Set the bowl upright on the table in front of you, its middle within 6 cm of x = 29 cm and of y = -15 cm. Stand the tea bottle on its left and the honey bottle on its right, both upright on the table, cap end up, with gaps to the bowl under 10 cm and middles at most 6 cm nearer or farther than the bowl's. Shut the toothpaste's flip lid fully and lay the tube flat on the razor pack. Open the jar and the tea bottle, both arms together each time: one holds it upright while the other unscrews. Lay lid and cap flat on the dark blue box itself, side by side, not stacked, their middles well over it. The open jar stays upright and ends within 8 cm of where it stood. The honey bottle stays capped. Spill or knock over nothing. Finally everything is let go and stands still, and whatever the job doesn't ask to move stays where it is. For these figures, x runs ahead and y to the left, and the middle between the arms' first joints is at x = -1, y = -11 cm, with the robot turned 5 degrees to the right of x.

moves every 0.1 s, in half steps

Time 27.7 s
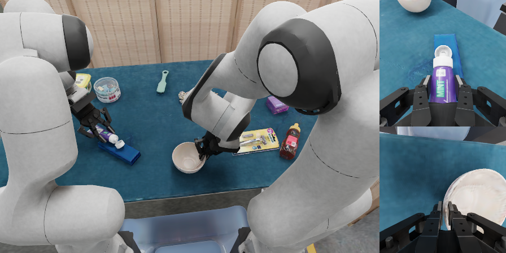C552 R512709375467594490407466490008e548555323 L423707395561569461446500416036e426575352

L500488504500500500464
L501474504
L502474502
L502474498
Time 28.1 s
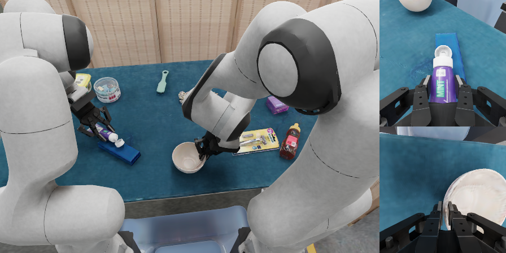C552 R512709375467594490406466490008e548555323 L423707397561569461446501416036e426575352

L503476494
L503478492
L505478491
L505478491
L505478491
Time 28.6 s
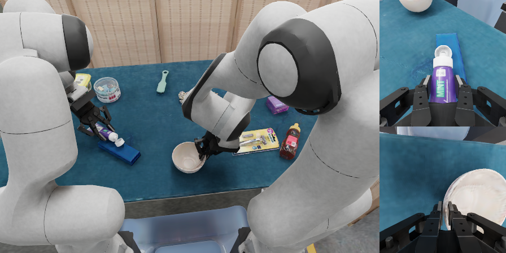C552 R512709375467594491407466490008e548555323 L423706397561569461446501416036e427574352

L503480490
L501486490
L499492490
L497498490
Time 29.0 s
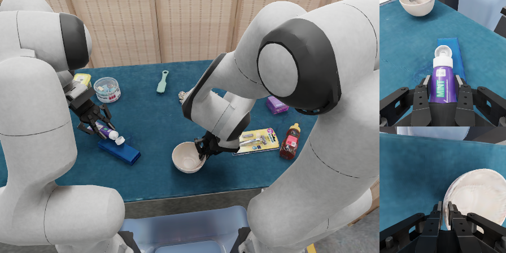C552 R512709375467594491407466490008e548555323 L424704397562569462446501416036e427573351

L495502491
L497502496
hold
hold
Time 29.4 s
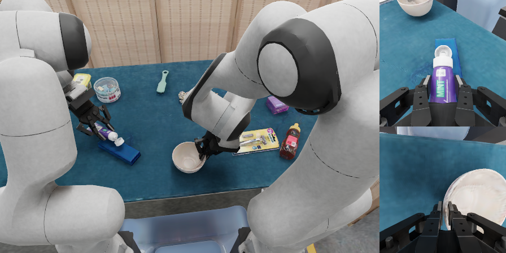C552 R512709375467594490407466490008e548555323 L423704396561569461446500416036e426573350

hold
hold
R500502500500500500531 L500498496506494513490
R500500500500500500531 L501492490515488526490
R500500500500500500529 L504488482522482537490
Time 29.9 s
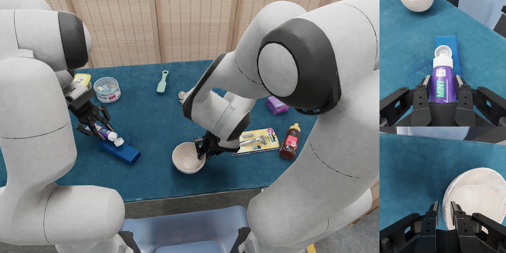C552 R512709375467594491407466490023e549555323 L422704396558573465449499414036e428570347

R500500500500500500519 L509480473525480541490
R506486501500500500510 L514476465527478544490
R510470503 L515476463527478544490
R519442506 L515478462525478545490
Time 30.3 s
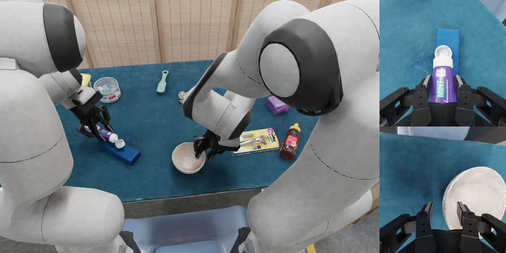C552 R512708376467594490407466490038e549554321 L423702393543588479458498409036e431560333

R529420508 L515478463523476545490
R528432503 L511484473518482532490
R534434502497514508500 L513484475518482532490
R536438502490524513500 L509486479518482536490
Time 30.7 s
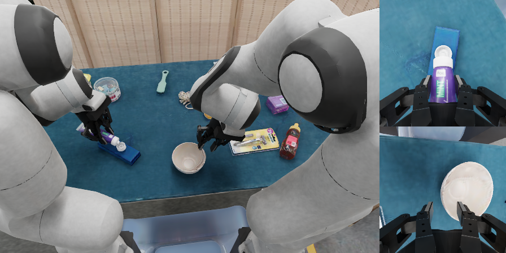C552 R515698379465593490407464493038e554552312 L425700389527596488467498406036e432554319

R541442511484534518540 L511486477519480543490
R543446523481538522540 L519484478521478545490
R544456534481540524540 L523484479521476545490
R541464543481542526534 L525484479521476543490
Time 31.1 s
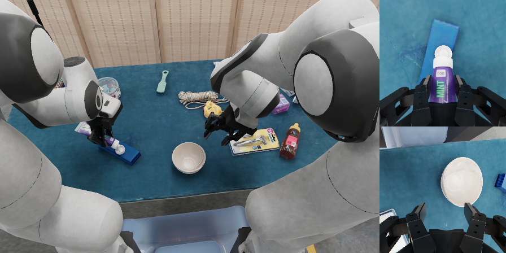C552 R522690382453588489412455514065e558551307 L427699385502600496477496403036e432552310

R538476551479542526525 L522484483519476543490
R533482556478544528516 L520486486517476542490
R533492560478544528506 L517488494515476542490
R532498564478546528500 L515490496513476544490
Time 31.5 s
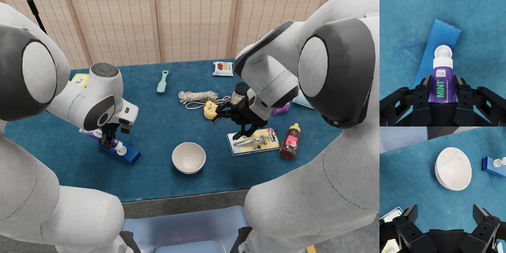C552 R528685388441580491423447537085e561551310 L430697382479598502488499401036e434551304

R534504567477546527500 L512492497507476545490
R536506567477544527500 L512492503504476547490
R538508569478544528500 L513492512504476547490
R540508571478544528500 L516496516502476547490
